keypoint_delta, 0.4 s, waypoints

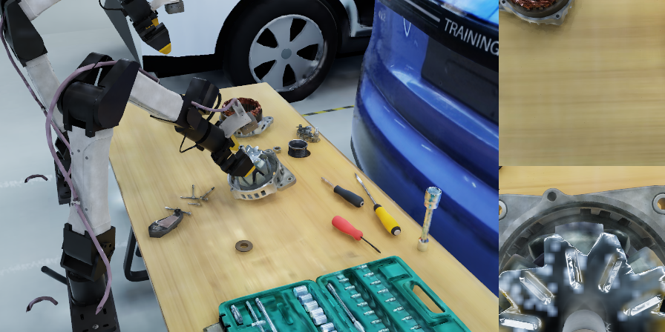R -16 652 1120, 67 66 32, 37 8 -93, 93. L -218 438 1317, 46 87 16, 34 0 -94, 94. Camera 759, 0 52 86, 100 0 0

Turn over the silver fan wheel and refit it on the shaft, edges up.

R501499500498500504501500495 L500500500
